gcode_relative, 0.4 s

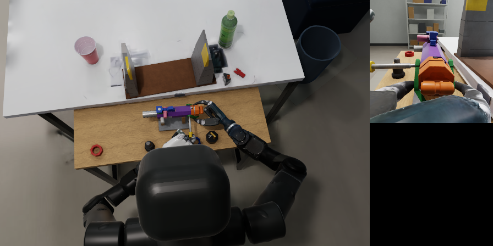R 449 -86 48, 6 100 -1, 100 -6 2, 53, tips -19 88 159, -25 160 173, -25 101 110, -42 106 103, -57 111 98. L 350 -59 63, 68 -50 -53, -7 -77 64, 15, tips 7 96 164, 3 128 176, 26 102 112, 42 102 104, 58 110 101. Camera 7 -12 1219, 32 -2 -95, -11 -99 -1

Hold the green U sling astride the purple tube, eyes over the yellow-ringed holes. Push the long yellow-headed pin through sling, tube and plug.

T1 G91 G1 X-4.8 Y4.9 Z-2.7 A0.2 B0.2 C0.8 S6.6
T2 G91 G1 X-7.1 Y1.5 Z-2.3 A0.3 B0.5 C-0.5 S0.0
